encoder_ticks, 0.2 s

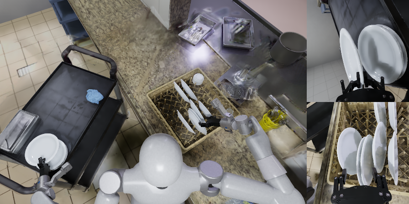R joints 56 109 -51 -124 90 49 32, 340 -281 248, 41 51 -76, 61 -77 -19, 62. L joints 73 20 -74 -107 20 -23 -23, 136 675 168, 78 42 -46, -40 -22 -89, 8. Camera -91 37 1308, 47 -1 -88, -2 -100 0
2686,3292,1469,641,3067,2609,2409,62,2875,2271,1201,826,2270,1788,1783,8

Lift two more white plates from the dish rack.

2686,3292,1469,641,3067,2609,2409,63,2877,2273,1202,822,2271,1791,1784,0
